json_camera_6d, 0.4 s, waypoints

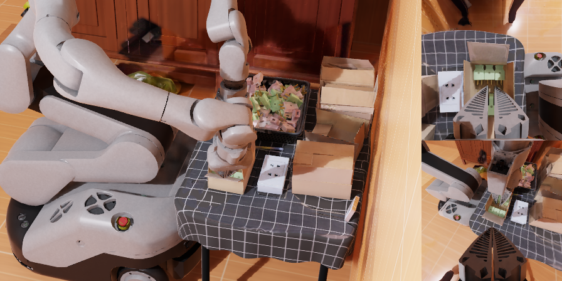R 35 80 1691, -6 36 93, 99 -7 9, 0. L 53 53 1872, -2 82 57, -97 -16 20, 14. Base. Camera 1262, 0 -78 -63
{"right": {"position": [0.035, 0.080, 1.691], "rotation": [-0.097, -0.929, 0.358, 0.994, -0.070, 0.088], "gripper": 0.000}, "left": {"position": [0.053, 0.053, 1.872], "rotation": [-0.256, 0.550, -0.795, -0.966, -0.164, 0.198], "gripper": 0.014}, "base": [0.000, 0.000, 0.000]}

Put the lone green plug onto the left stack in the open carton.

{"right": {"position": [0.035, 0.080, 1.691], "rotation": [-0.098, -0.929, 0.358, 0.994, -0.071, 0.088], "gripper": 0.000}, "left": {"position": [0.055, 0.054, 1.873], "rotation": [-0.263, 0.537, -0.802, -0.965, -0.165, 0.205], "gripper": 0.027}, "base": [-0.001, 0.000, 0.000]}
